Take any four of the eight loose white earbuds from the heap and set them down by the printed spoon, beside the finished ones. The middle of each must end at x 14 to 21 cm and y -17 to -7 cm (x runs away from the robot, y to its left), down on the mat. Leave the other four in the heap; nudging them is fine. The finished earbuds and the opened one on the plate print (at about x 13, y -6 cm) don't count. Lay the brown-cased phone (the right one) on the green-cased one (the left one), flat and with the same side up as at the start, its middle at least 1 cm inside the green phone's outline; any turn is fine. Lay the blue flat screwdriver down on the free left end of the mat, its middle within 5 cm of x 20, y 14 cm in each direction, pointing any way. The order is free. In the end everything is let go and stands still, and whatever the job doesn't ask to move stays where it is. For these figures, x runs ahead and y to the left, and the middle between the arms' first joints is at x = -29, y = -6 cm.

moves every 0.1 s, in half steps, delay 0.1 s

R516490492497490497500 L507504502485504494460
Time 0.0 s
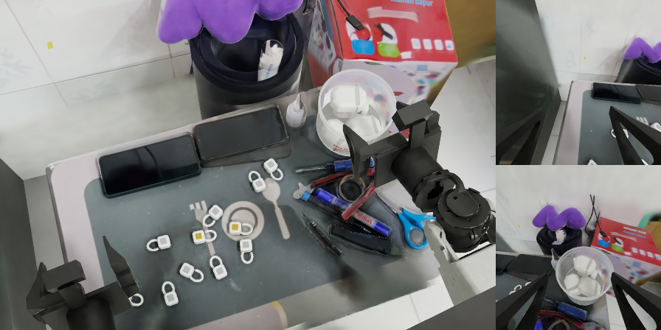C569 R548710352460534585591502542089e613701206 L441710300463535586592501540089e508701157

R534488482493478492500 L516512505471508489460
R556476477491470486500 L527506516471512489463
R564478472490466484500 L538506525473516490483
R561476469489464485500 L552518529473522490500
R561478467489464485500 L555520530474524492500
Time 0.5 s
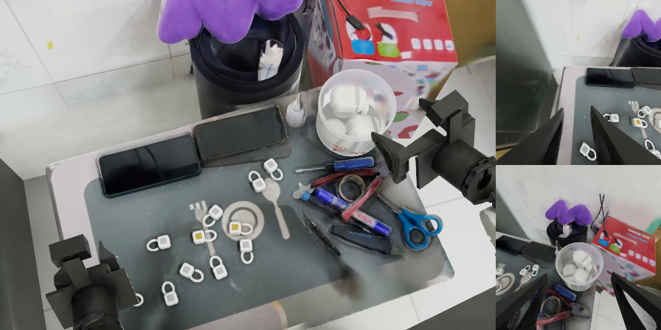C569 R559703347443542570578500563089e632696210 L448714303476558577596501529037e499704161

R561476467489462485500 L555522532475526496500
R562476466488462483500e628430541 L555528532476528498500
R555482471489468485500e607434535 L561536530472534499500e178444516
R546486474491472486500e586440530 L572546531464542500500e156424549
R525498485495486491500 L583554533460550501500e149408581
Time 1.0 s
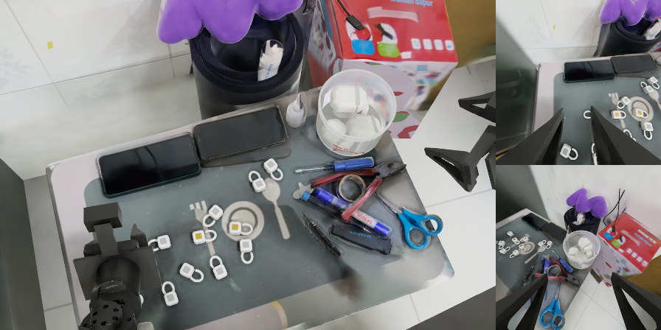C569 R573695340431554548556498583089e655685217 L458715311489565575599499515037e477704166

R506506494497496497500 L589564531455556505500e153394609
R498508494 L582574525452562508500e162378632
R499508496 L576580519451566512500e177366650
R501508497 L549576507454556514500e217366636
R501506497 L539578502455558517500e241362641
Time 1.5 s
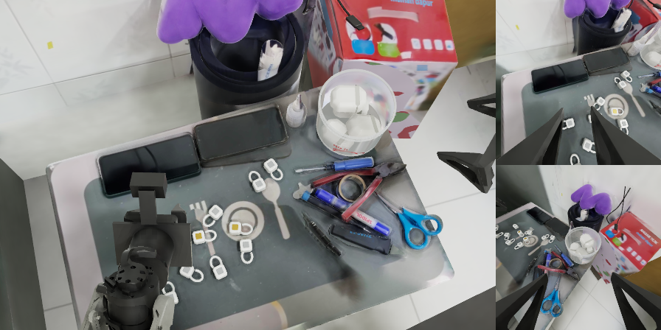C569 R573695340431555547555498584089e660682219 L474717319507571570600498493037e449699176

R499504498 L529578499458558519500e266362643
R499504498e490508495 L518574496462552517500e292364634
Re488508496 L509568495464554519500e308364633
L503564495468552517500e326364629
L496558495470550517500e343366623
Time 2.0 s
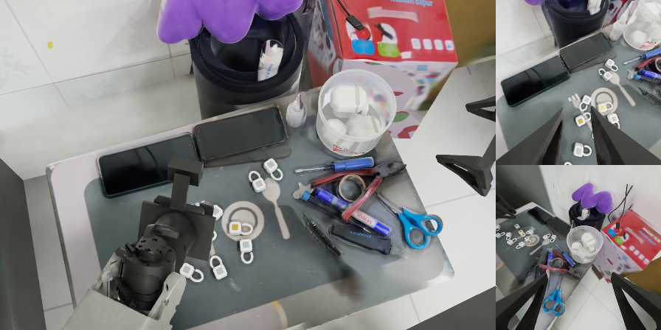C569 R573696339430555546555499584089e659682218 L482722321518578561596500472037e429689189

L490550497474544515500e361372613
L487546498478548516500e371372611
L485540501480550515500e381372610
L484534501482550515500e394376606
L482530502486554513500e400372604
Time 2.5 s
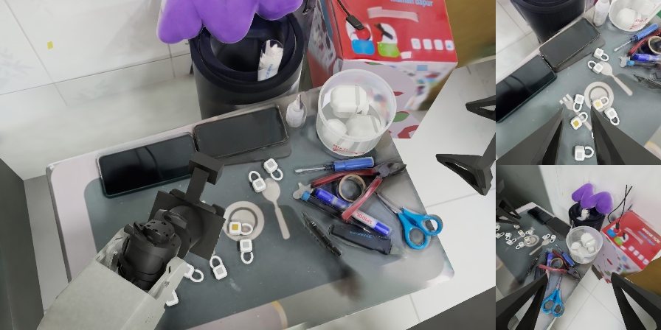C569 R573696339430555546555499584089e658683218 L486726322525582551589501455037e416679201

L479524501487560513500e408370603
Re490508497 L475520502489552512500e423388585
Re490508497 L471516501491542510500e438408567
L471512501492530509500e452426552
L472508503494520508500e465446535
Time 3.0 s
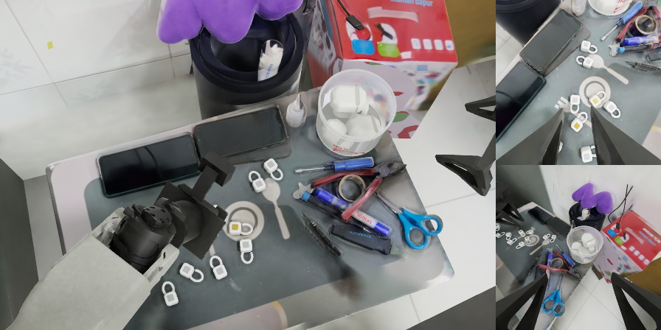C569 R573696339430555546554499584089e658683218 L487729321533585541577500437037e407668211

L477502506497512505500e480466522
L486496509
hold
L502508493
L504508492
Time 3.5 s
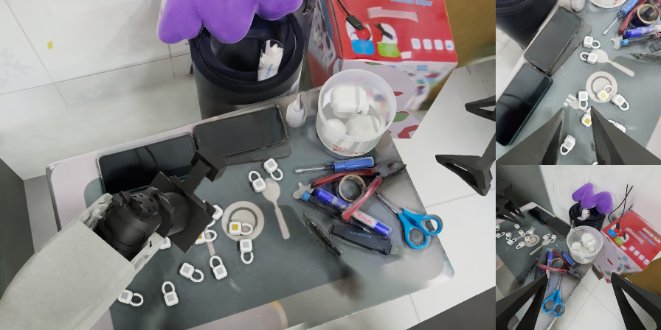C569 R573696339430555546554499584089e657683218 L484728323533586539574502433037e404662214

L503508495
L503506495
L501504497
hold
hold
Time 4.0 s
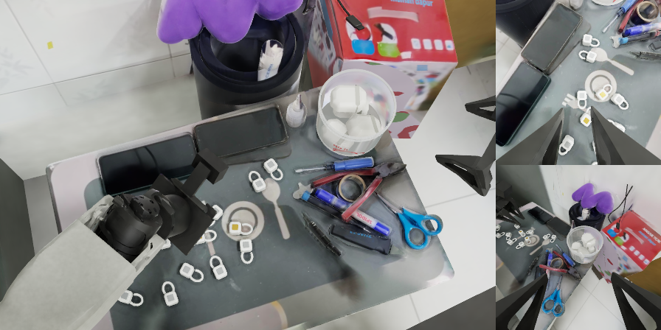C569 R573696339430555546554499584089e657684218 L484729323533586539574502433037e405663215

hold
L510514503
L520526508
L531540511
L539546514
L527540510500498500500e512508530
L515534506e504496524
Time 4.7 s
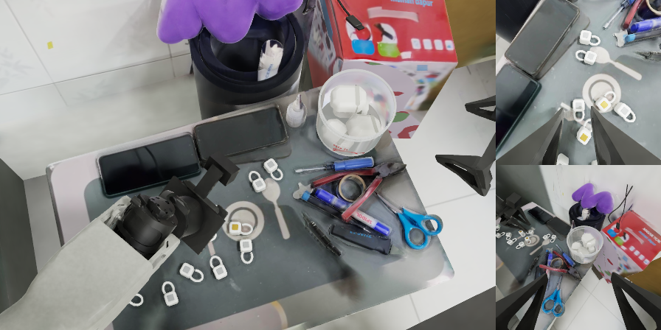C569 R573696339430555546554499584089e657684218 L489740324532587538575502434037e408666218

L504518505
L498508511
L500508506
L505508503
L503504503502500499472e496488512
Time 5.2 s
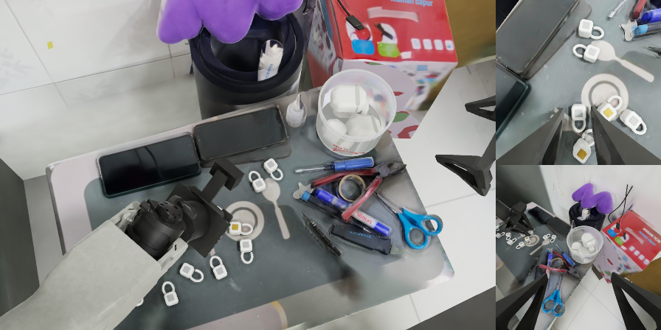C569 R573696339430555546554499584089e657684218 L489743325532587538575502434037e408666220

L501500504502500499472e493488511
L503496501499502498485
L503496501499500498492
L503496501499500498492
L501498502500500500492
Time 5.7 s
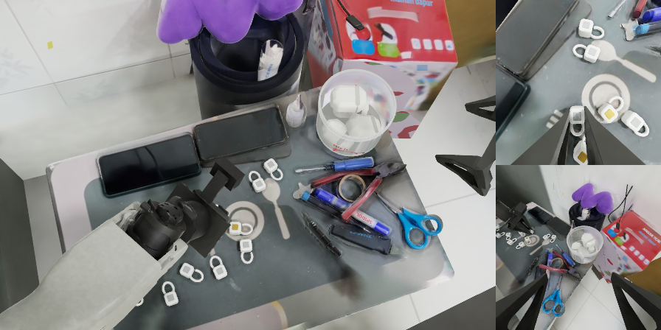C569 R573696339430555546554499584089e657684218 L489743325532587539575502434018e407665222

L501480502
L501464502
L502450499
L496438506
L491458505e483472506
L494484502e489480506
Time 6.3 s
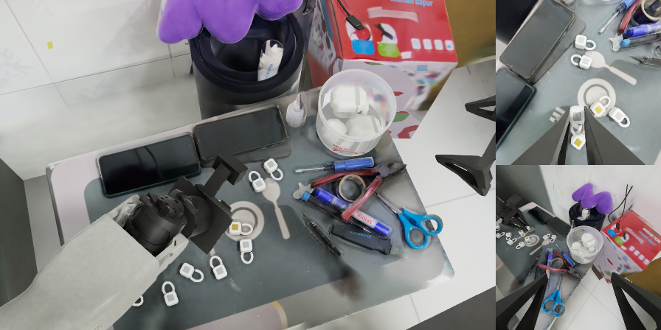C569 R573696339430555546554499584089e657684218 L490734325533586538575501434018e406663222

L496496501
hold
hold
L507500508500516500490
L514500516500532500490
L512496530503536501490
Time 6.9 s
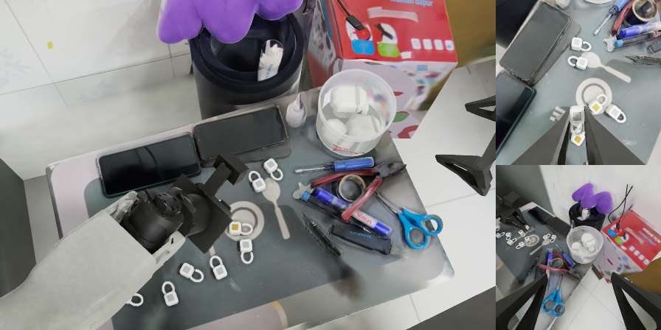C569 R573696339430555546554499584089e657684218 L492736323537587532566499425018e405659226

L515486544506536500490
L515486539504536501490
L515494533503536501490
L517494532503536501490e521502544
L517494532503536501490e526514538
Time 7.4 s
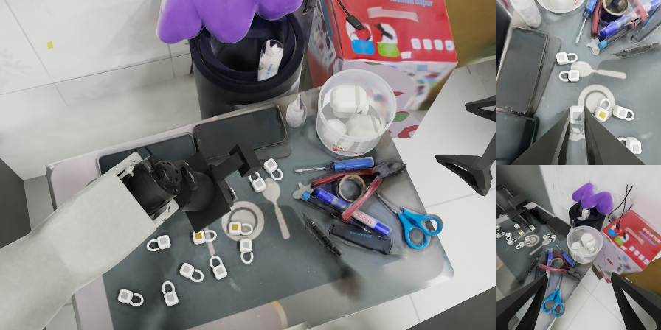C569 R573696339430555546554499584089e657684218 L495734330545587519538501407018e406653239

L522500528502536499490
L524510515498538501490
L520512521501534502490e532516540
L517508530503530501490e536528530
L512518521501516497490
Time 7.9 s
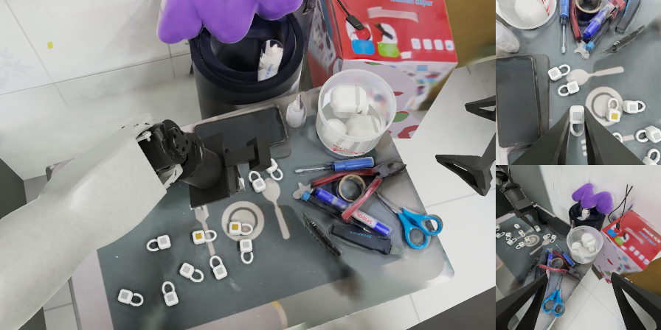C569 R573696339430555546554499584089e657684218 L499734338549587508508504400018e412655247

L511534494497506499490
L507532489
L501518496e513528487
L499512503e513530487
L504516499
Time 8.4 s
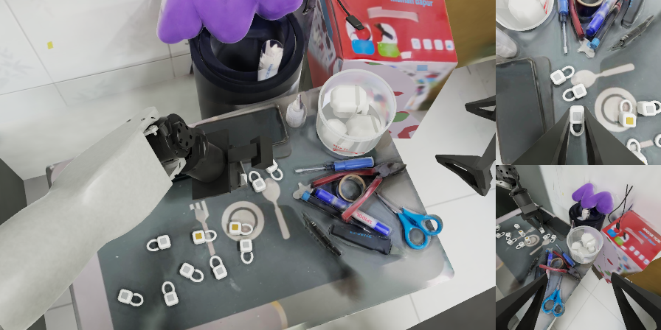C569 R573696339430555546554499584089e657684218 L500739338550586506505504400018e415659248

L503520490
L503516495
L504512499
L503510501500500500514
L504508499498500501508e508516493
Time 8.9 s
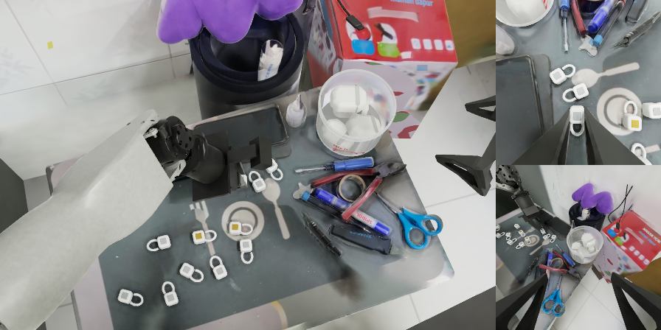C569 R573696339430555546554499584089e657684218 L500742337550586505506502400020e417662247

L503506497498500501505e508516493
L505504496
L501502497
hold
hold
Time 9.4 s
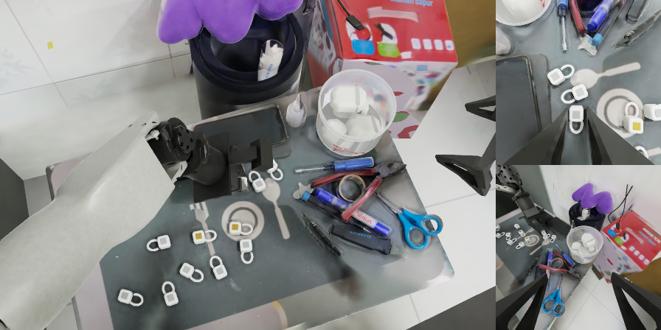C569 R573696339430555546554499584089e657684218 L500743337550587504505502400026e417663247

L501480502
L502460499
L501444521502492499540
L494430551502480499540
L490454569503478501540
L493482561502486499531
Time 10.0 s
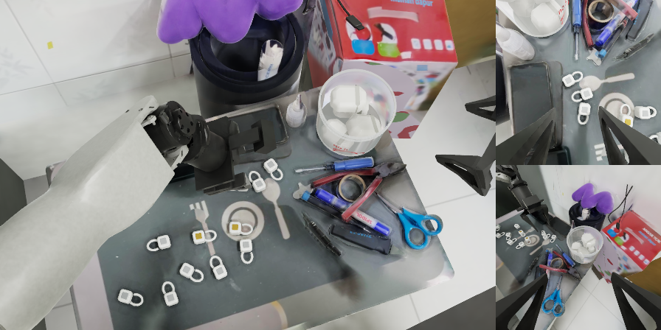C569 R573696339430555546554499584089e657684218 L499731344549587509516502401071e417662249

L500500551500490500519
L506504536500492500507
L503502528500494500500e518514511
L499500523500494500500e515512508
L498502520
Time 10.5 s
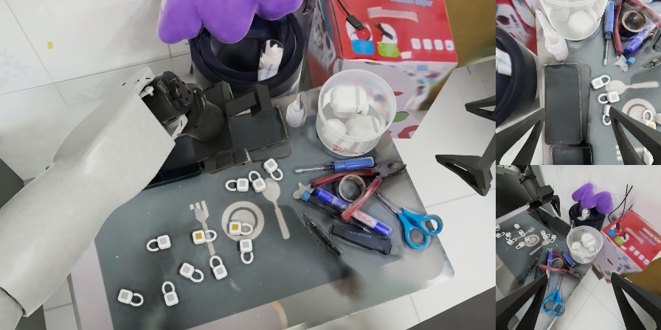C569 R573696339430555546554499584089e657684218 L499731354548586513523502403089e421662253

L499502515500496500500
L501502515
L501500516500496500500
L501500516
L501498516499496498500
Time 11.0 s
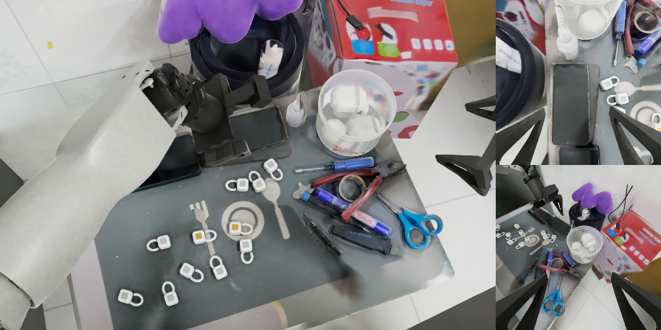C569 R573696339430555546554499584089e657684218 L499732357548587514525502403089e423663255

L499498511
L499498504
hold
hold
L494512502
L489524504
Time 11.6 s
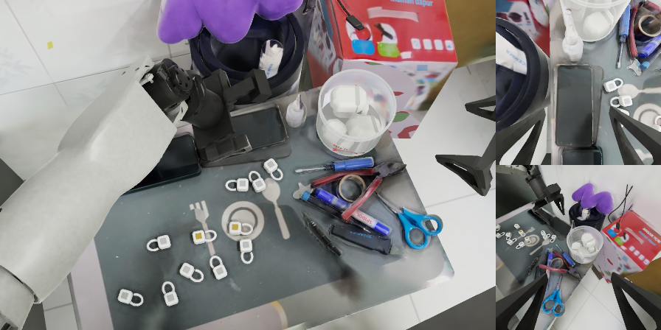C569 R573696339430555546554499584089e657684218 L499732358548587514526501404089e424664256

L485538505
L487546505
L494540502
L501534497
L504524499
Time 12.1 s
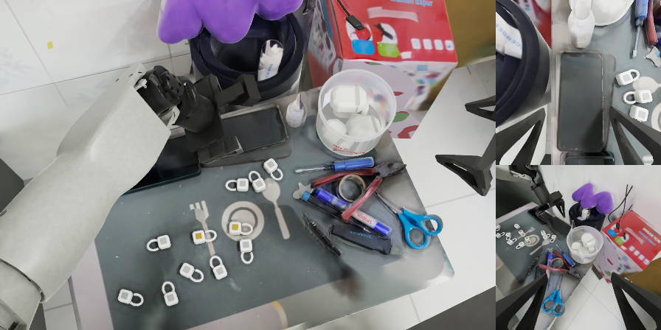C569 R573696339430555546554499584089e657684218 L495740360548586515527501404089e426666256

L504520499
L502516499
L501514497
L502510499501500502473
L501506497501500502473
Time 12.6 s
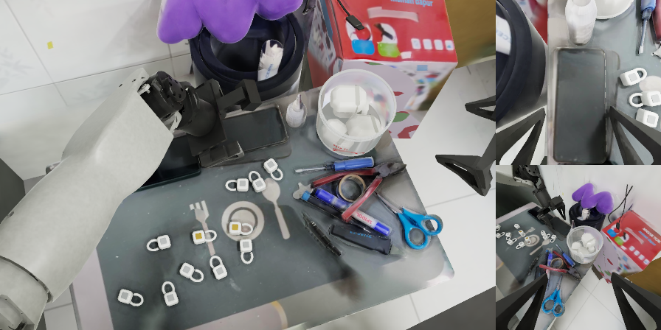C569 R573696339430555546554499584089e657684218 L496743360548586515527501404077e427667256

L502504499502500499485
L501502502502500499490
L500504500502500499490
L502504499502500499490
L500488500
L498472501
L492454496
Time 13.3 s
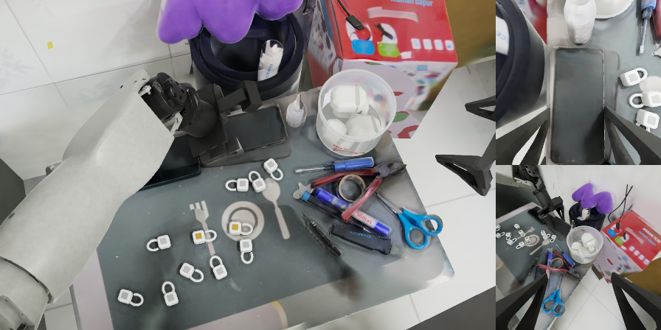C569 R573696339430555546554499584089e657684218 L496743359548587515527502404073e426667255

L483444493
L482454504
L487472511
L496486506
L504492501
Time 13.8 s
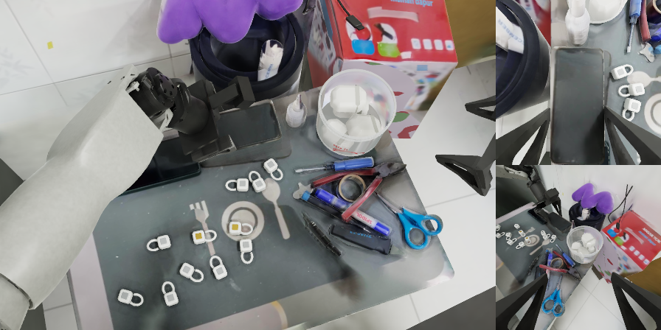C569 R573696339430555546554499584089e657684218 L493737358547587515527502404073e423664254

L504492501
L504492501
L503494501
L501496502
L499496503
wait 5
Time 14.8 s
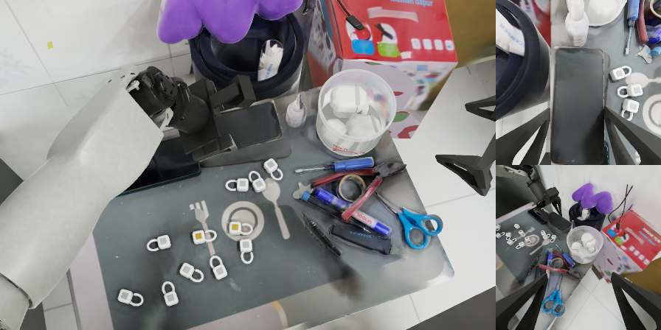C569 R573696339430555546554499584089e657684218 L493736358548586515527502404073e422664253

L484500495
L468500488
L445498481
L422500476
L415500474
L417500473
L432498474
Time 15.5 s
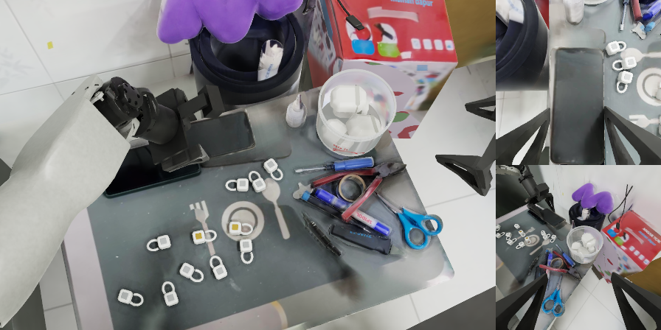C569 R573696339430555546554499584089e657684218 L478736352548586515527501404073e415661246

L434498474
L437498477
L445500481e483498470
L464500487e493504479
L475512487
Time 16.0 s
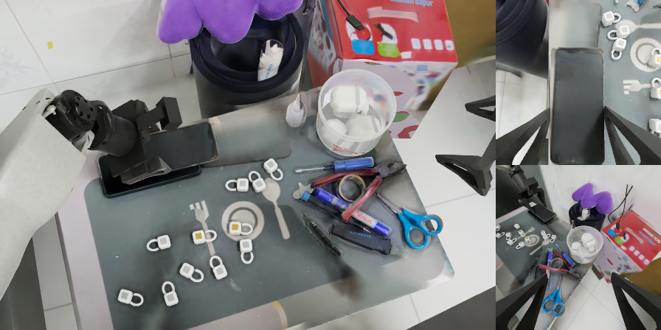C569 R573696339430555546554499584089e657684218 L464734348548586516528502404073e410659239

L480526484
L483526487
L481524487
L486518490
L489518493
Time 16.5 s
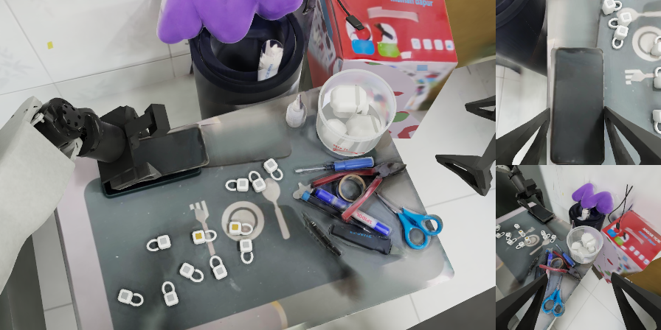C569 R573696339430555546554499584089e657684218 L462737346548586515527502404073e409660237

L492520494
L496524495
L496524495
L499518496499500503518
L501514496499502503518
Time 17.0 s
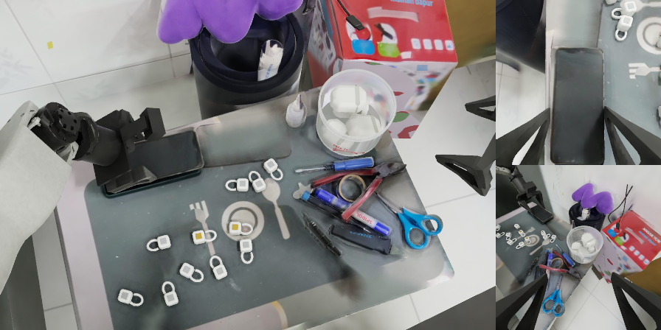C569 R573696339430555546554499584089e657684218 L460740346548586515527501404076e410660237

L501512496500502500513
L499510496
L498512494
L496512495
L496512495
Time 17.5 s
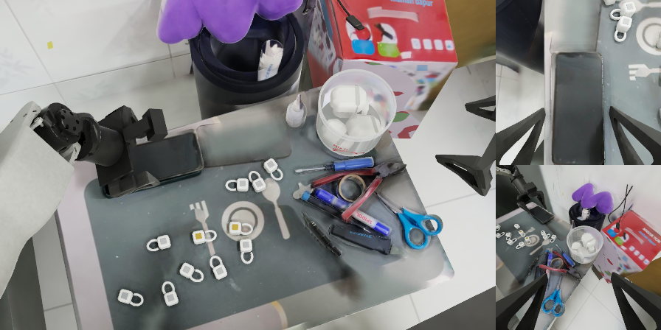C569 R573696339430555546554499584089e657684218 L461740346549586515527502404089e410661237

L499508496
L499504498
hold
L499482498
L499460498
L509460470498498501460
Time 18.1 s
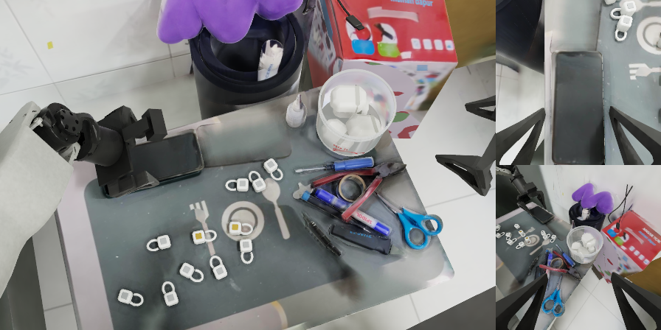C569 R573696339430555546554499584089e657684218 L462738345549586514526502403089e409660236

L509466444501498502460
L507480441500498500463
L505496435498498501484
L512506428
L521504419497498499500
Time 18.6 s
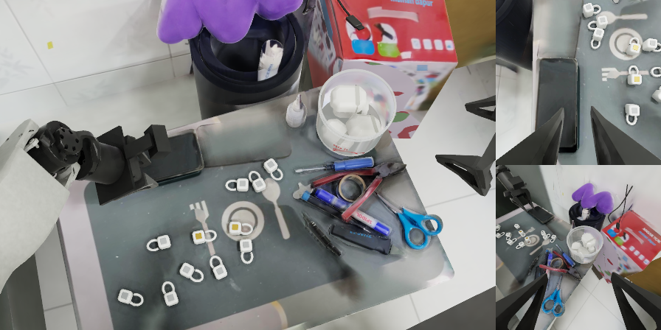C569 R573696339430555546554499584089e657684218 L465732333548586516527503404037e404657226

L510504444e492506452
L505506447e493506454
L509506451
L517502446
L508502455
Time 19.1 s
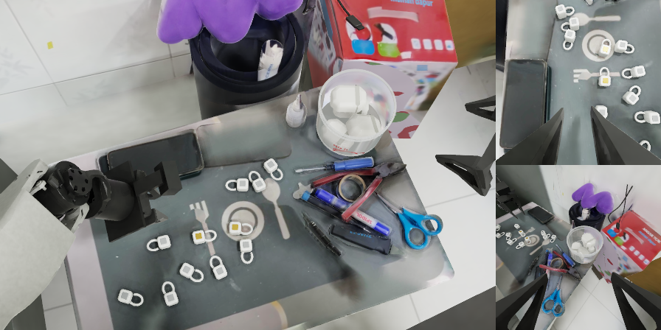C569 R573696339430555546554499584089e657684218 L469733321548586516527503404037e401658216

L502504463
L502502476
L502508482
L503512484
L502514482498498501500
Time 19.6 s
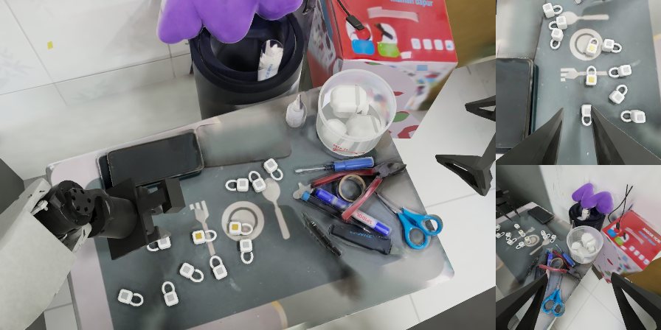C569 R573696339430555546554499584089e657684218 L469734316548586517528503404037e400657212

L504514480
L502512482
L503512484
L500508487
L499504492
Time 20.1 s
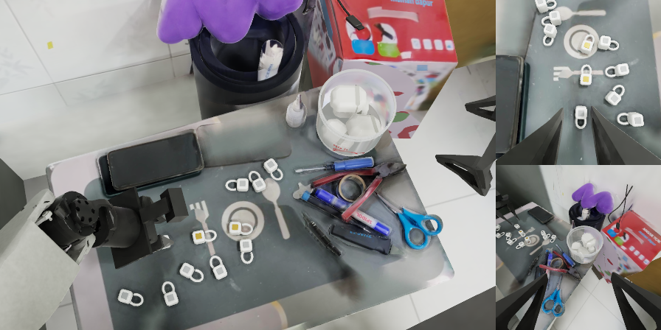C569 R573696339430555546554499584089e657684218 L470736313548586516529502404037e401658210

L500502494
L501502496
L499502496
L499502496
L501500496
L501502496
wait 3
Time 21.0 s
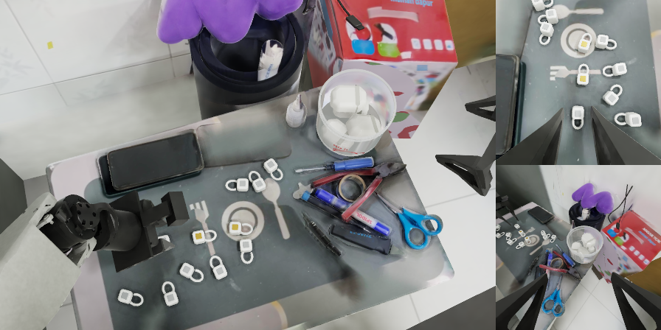C569 R573696339430555546554499584089e657684218 L470736313548586516529502404037e401658210

hold
L497508499500502500500
L499518496500506500500
L499522496
L499520498
L506516500
L506514500
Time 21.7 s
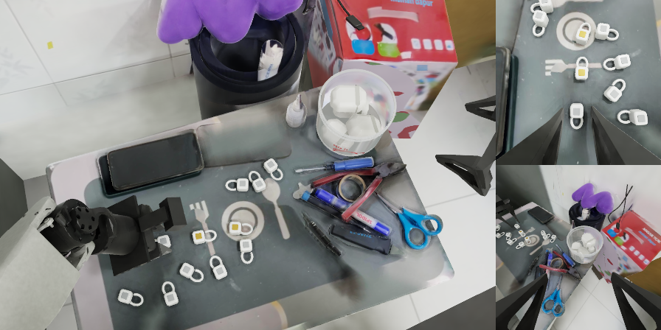C569 R573696339430555546554499584089e657684218 L469741312547587515527502404037e401658210

L504514501
L503512501
L503506503502500499472
L505502503502500499472
L504500501500502500485
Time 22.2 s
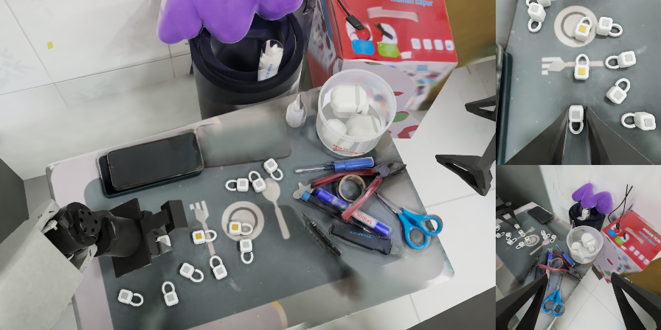C569 R573696339430555546554499584089e657684218 L469743312547587515527502404018e402659210

L504500501500502500492
L503498503499502498492
L504500501499502498492
L503482501
L502466499
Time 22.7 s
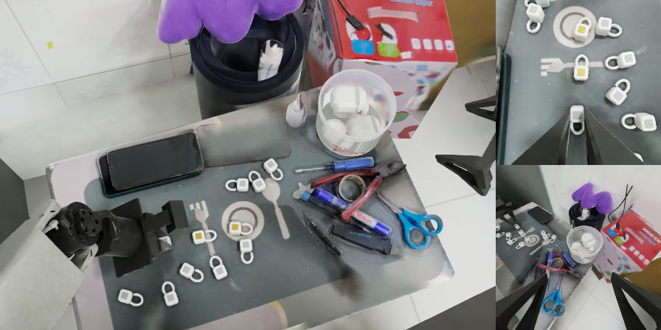C569 R573696339430555546554499584089e657684218 L470743312548587515526502404018e401659210

L500448500
L494440502
L487458506
L489482506
L496496499
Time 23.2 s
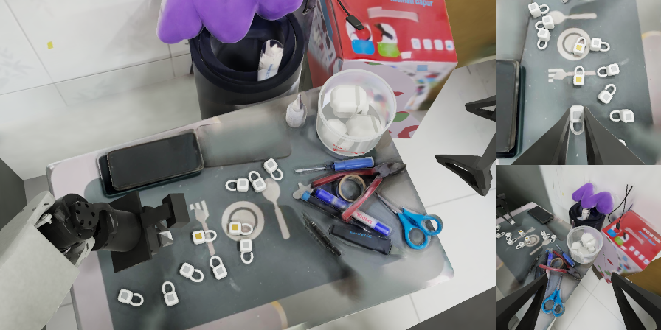C569 R573696339430555546554499584089e657684218 L470733312548586515525503403018e400656209

hold
hold
hold
hold
hold
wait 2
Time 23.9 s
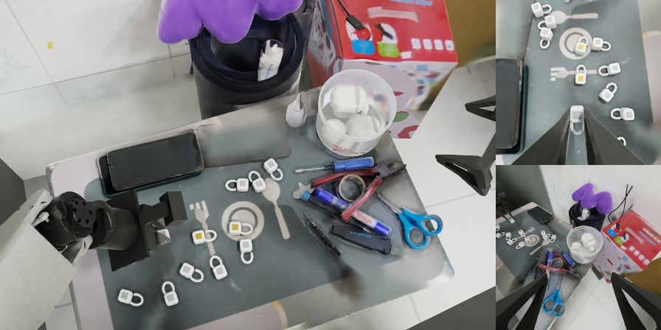C569 R573696339430555546554499584089e657684218 L470733312548586515526502403018e400657210

hold
L517500507
L535500516
L561500524502498499490
L578500531
L563500519
L563500519
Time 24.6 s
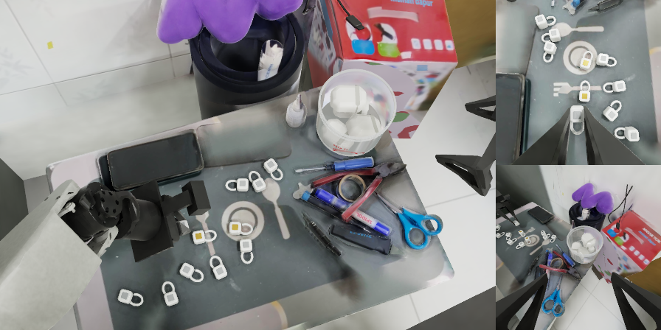C569 R573696339430555546554499584089e657684218 L481733317548586515527502404018e403661216

L565500524
L575502527500498500490
L560500520e529532528
L557500519e530532526
L558504521
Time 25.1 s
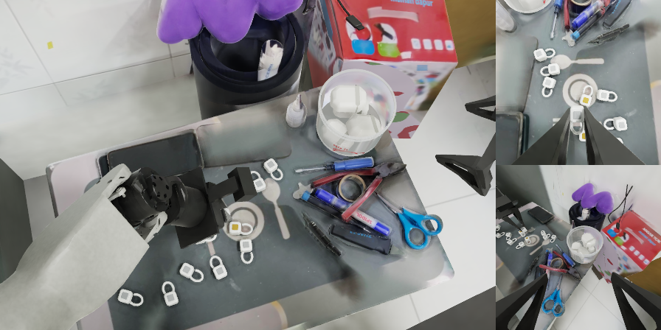C569 R573696339430555546554499584089e657684218 L495733321548587515528501404018e410667225

L567504528
L573504528
L560508522
L544514517502498499490
L522512509
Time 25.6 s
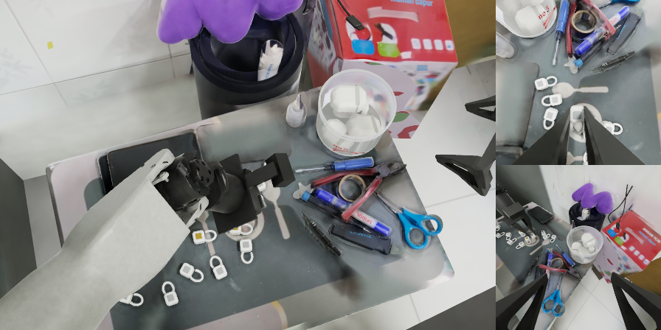C569 R573696339430555546554499584089e657684218 L508734327548586516529502404018e416672231

L511518502
L503522503
L501524502
L504518501
L506514500
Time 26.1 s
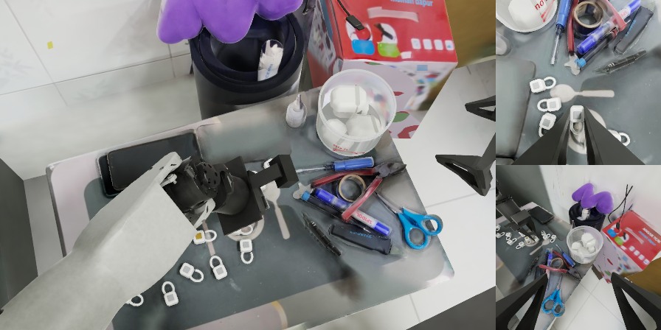C569 R573696339430555546554499584089e657684218 L508739327547587516530501405018e419674232

L505514503
L503512503
L504512501
L505512503
L505510503503502501514
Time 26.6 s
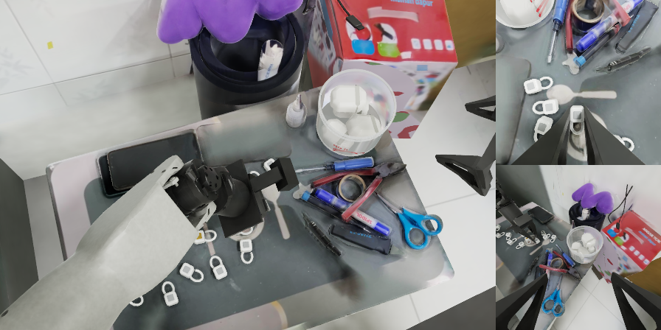C569 R573696339430555546554499584089e657684218 L509742327548586516530501405018e419675232

L505508503503502501508
L505502503502502499505
L503500503
hold
hold
